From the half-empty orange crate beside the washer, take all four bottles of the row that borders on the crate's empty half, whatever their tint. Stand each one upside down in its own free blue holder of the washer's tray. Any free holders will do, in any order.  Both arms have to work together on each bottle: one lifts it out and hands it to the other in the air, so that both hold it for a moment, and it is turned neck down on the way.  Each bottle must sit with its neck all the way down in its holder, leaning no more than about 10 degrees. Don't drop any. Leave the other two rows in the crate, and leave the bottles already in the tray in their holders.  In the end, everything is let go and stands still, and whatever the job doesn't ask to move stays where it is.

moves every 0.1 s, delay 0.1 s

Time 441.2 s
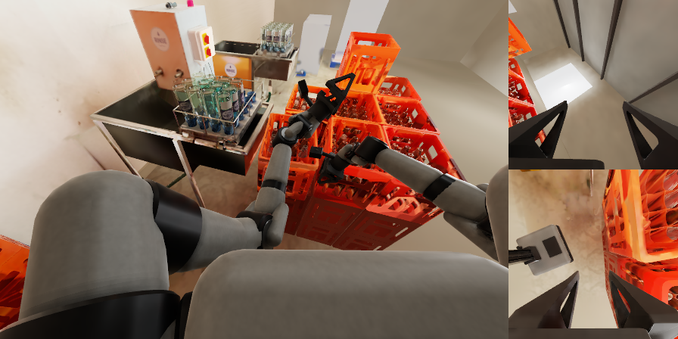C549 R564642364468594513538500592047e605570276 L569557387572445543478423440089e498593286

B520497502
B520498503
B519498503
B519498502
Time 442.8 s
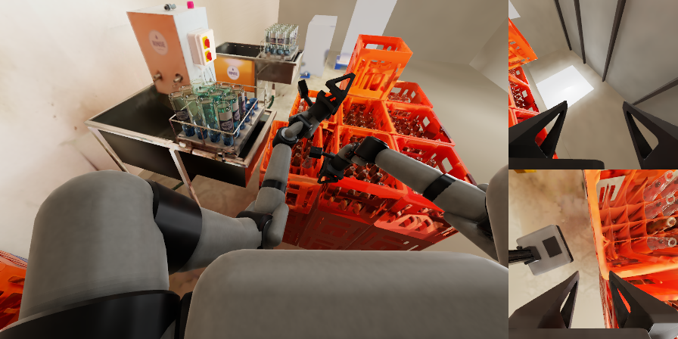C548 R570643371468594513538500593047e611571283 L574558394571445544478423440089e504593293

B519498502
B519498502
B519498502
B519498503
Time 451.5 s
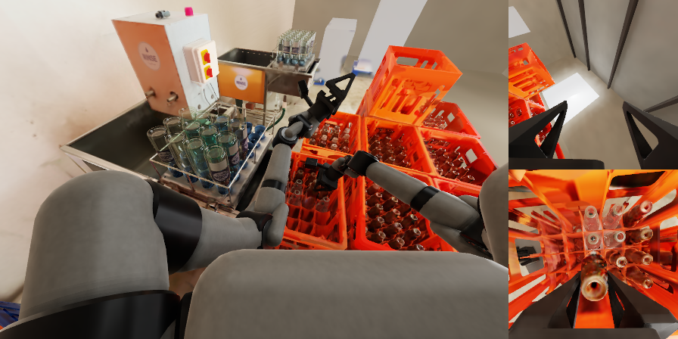C548 R566646362468594512536500593038e607571277 L572555388571445544479423439089e502590287

R515437510490513513490
R526428514488519520490
R531423514487522525490
R537424512488522529490
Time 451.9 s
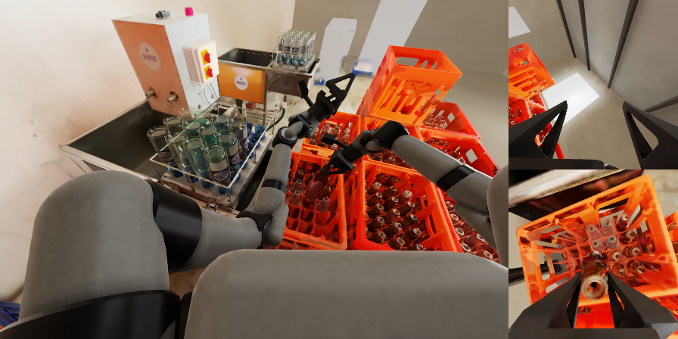C548 R574621366445583507554529579038e612563278 L572555388571445544479423439089e502590287

R537425510490521531490
R538427507494519533490
R539427507498518535490
R543429506503517536490
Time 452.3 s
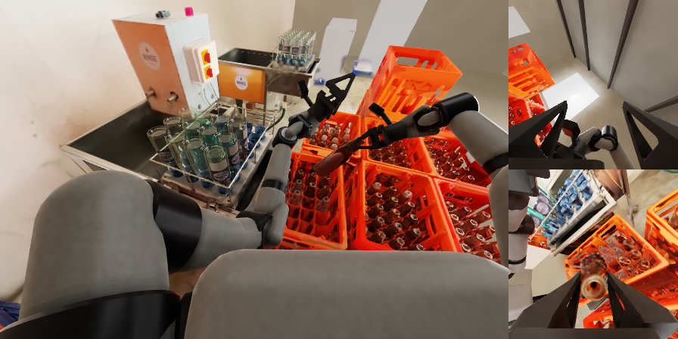C548 R588597369420557519555558560038e615558277 L572555388571445544479423439089e502590287

R544433505506517536490
R541437504508515535490e504495496
R539438505510513533490e501494500
R531443506511511526490
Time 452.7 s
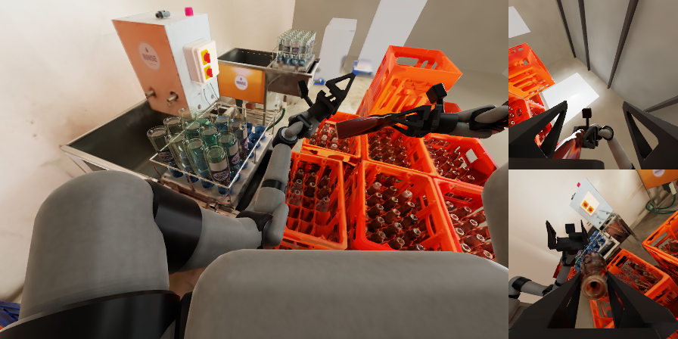C548 R609573372412509546534579551038e616558275 L572555388571445544479423439089e502590287

R522443507512509522490
R506458505508504515490
R499474504505502509490
R497481503503500504490
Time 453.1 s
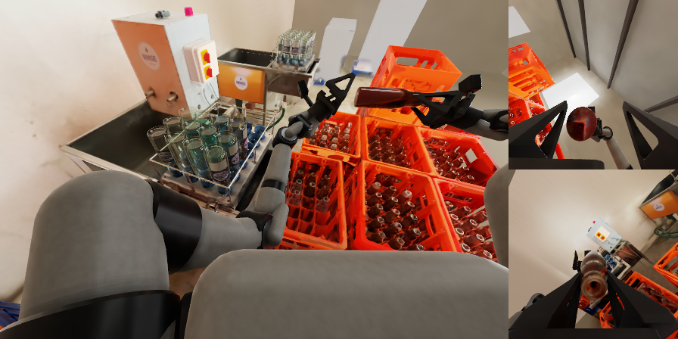C548 R615560374417487555524579556038e615559276 L572555388571445544479423439089e502590287

R497484500503499502490e502494500
R497486500503498502490
R500486499503499501490
R501484499504499501490
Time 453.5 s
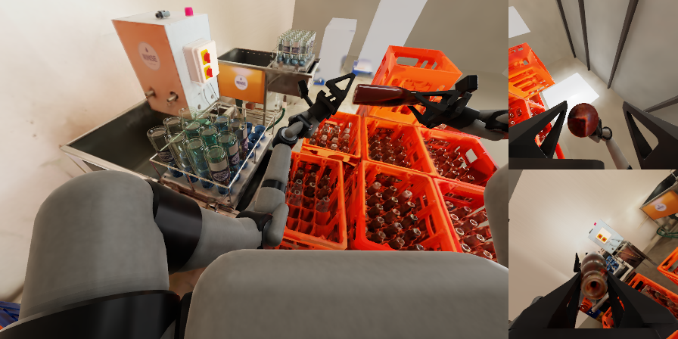C548 R614560375418485555522581555038e615559276 L572555388571445544479423439089e502590287

R500484499504499501490
R499487500503499500490
R499491500
R499494500
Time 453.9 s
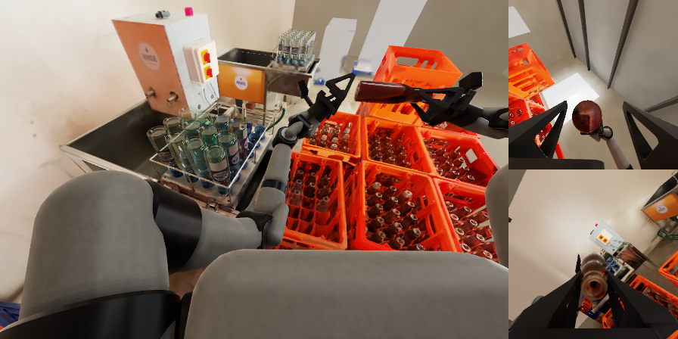C548 R615557375418484554522579557038e615559276 L572555388571445544479423439089e502590287

R499497500
hold
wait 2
R493497500
R485496501500499501490
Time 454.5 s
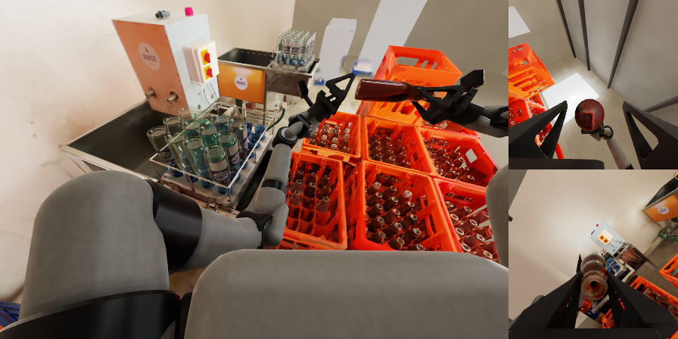C548 R614556375417483554522578558038e615559276 L572555388571445544479423439089e502590287

R475498504
R467505507498499502490 Le492499504
R467508508 Le490499505
R471509508
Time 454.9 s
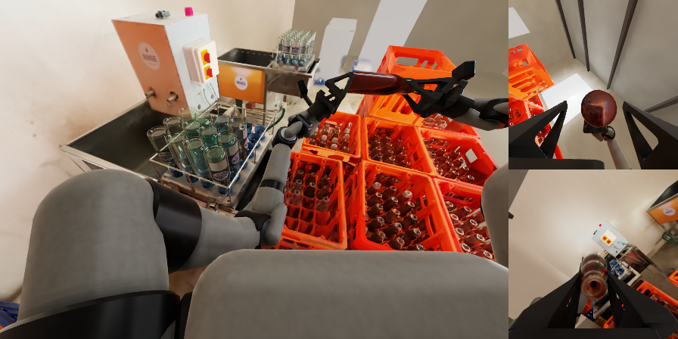C548 R603553377417481552520577560038e612565276 L572554388571445544479424439089e501590287

R481506505 L501501500500500500488
R489503502 L501500500500500500488
R496505501 L500500500500500500460
R500505500 L500498500500500499460
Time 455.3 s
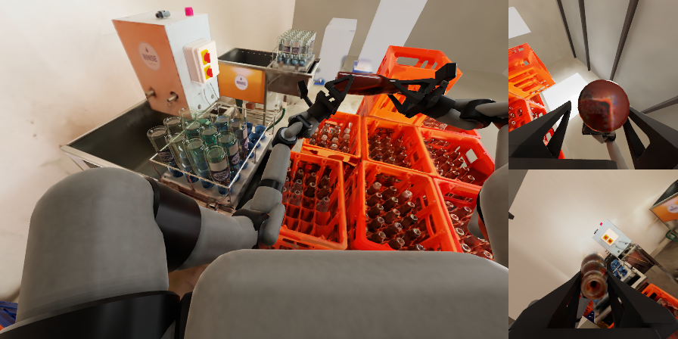C548 R598554379417482553521578559038e610569278 L572555388571445544479424439063e500590288

R499503499 L500499501500500500460
R498502499 L499500501500500500460
R498502499 L499501501500500500460
R498503499 L500501500500500500460
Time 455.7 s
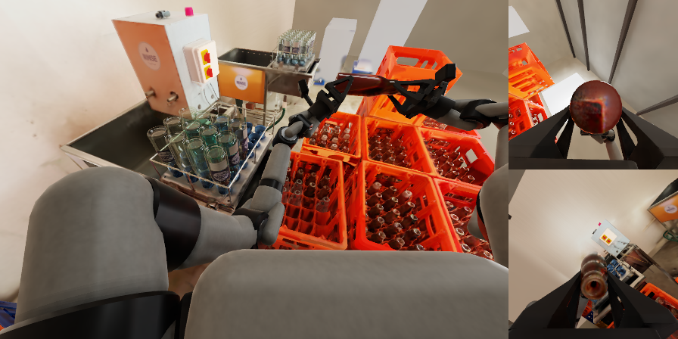C548 R598554379417482553521578559038e610570278 L572554388571445544478424439058e499590288

R498502499
R498501499
R498501499
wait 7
L499498500
L500498500
hold
R499499499500499500514
R499499499500499500511 L500498500
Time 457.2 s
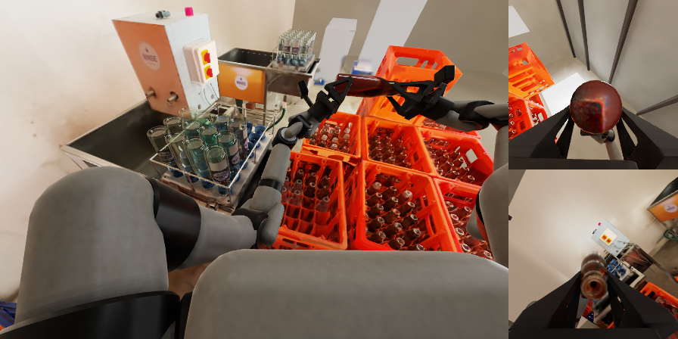C548 R598555379417482553521578559039e609570278 L572555388571445544478424439058e499590288

R500498499500500500510 L500498500
R502500502 L500498500
R501501502 L500498500
R502501502 L500498500
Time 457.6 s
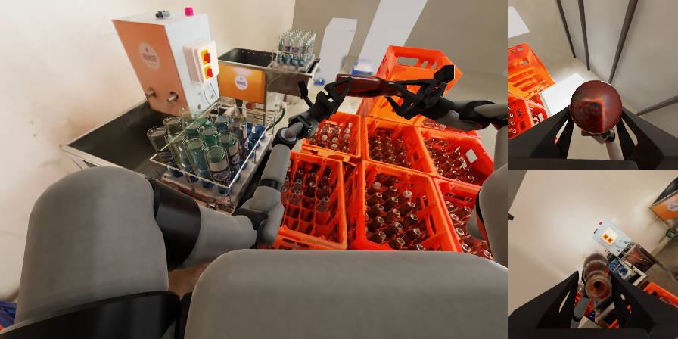C548 R597554378417481552519578559049e610570277 L572555388571445544478424439058e499590288

R502501502
R510500499
R517500496
R529498492 L496495506499499503490
R537497491 L493492511499498506490
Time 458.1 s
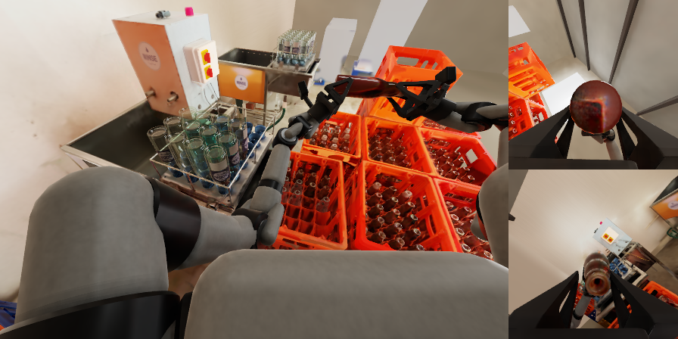C548 R600555377416481552518579559049e611569277 L572556388572446544479423440058e499589289

R520513494499504492500 L483485528498493515490
R500528497498507485500 L478481541497489523490
R480555499495509480500 L466473546498487529490e480464534
R471579501491510480500 L462469544498488532490e478455536
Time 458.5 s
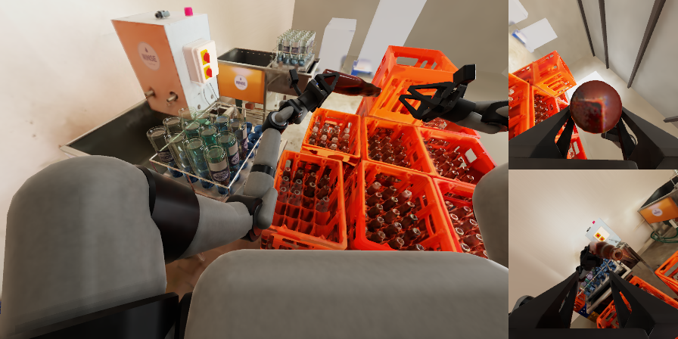C548 R604561375419497559538574556049e612571271 L562555405576475559514417447058e494581296

R465584501492509480500 L450477538498488533490
R465579501494509480500 L441483532498487533490
R463574501494508480500 L437493522497489531490
R460575500494507481500 L432498518497489529490
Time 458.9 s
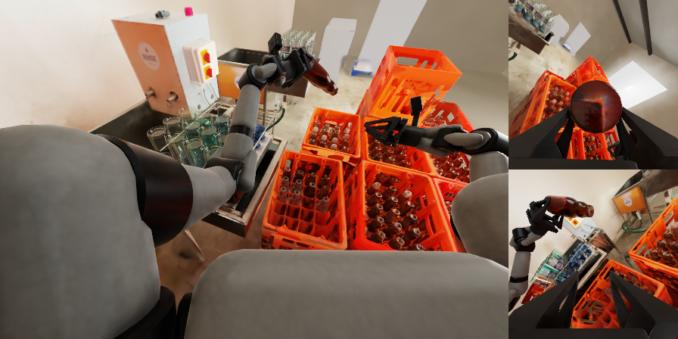C548 R589593376430525567564563543049e605587264 L538552418568514572559431458058e484568306

R459574498494505479500 L431503513498491527490
R459571496494504478500 L430506510498491527490
R459568495494504476500 L429511508498491527490e475487502
R460566495493503475500 L429514508498491527490e477489500
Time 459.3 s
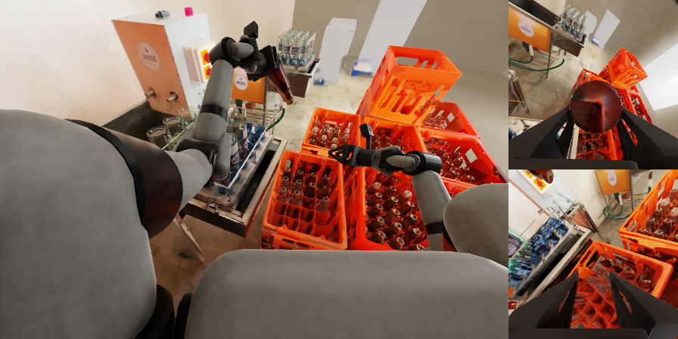C548 R573618375443548567581546536049e598595260 L514557422550538578583454469058e474561309

R460563493493503474500 L437516506499493525490
R465557494494503473500 L442517506499494525490
R473545496495503476500 L452517507498494522490
R481536498495503479500 L462515507499495518490
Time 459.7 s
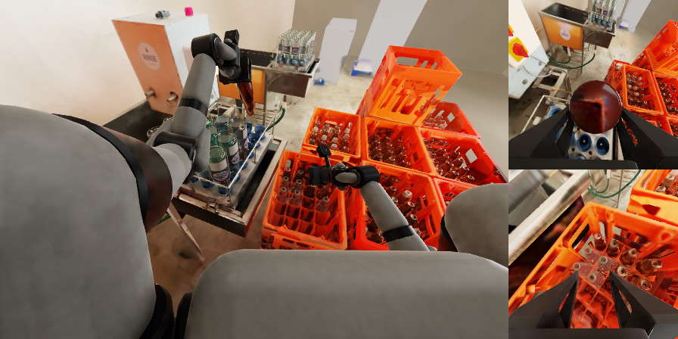C548 R556644371467571562594517531049e590600262 L488567424525555580597486480058e465558308

R492524500497502485500 L480507505501497511490e499498500
R498516501498502490500 L492502504501499505490e503502500
R502508501499502495500e488504501 L501498502
R504504500499501497500e491504499 L504497500
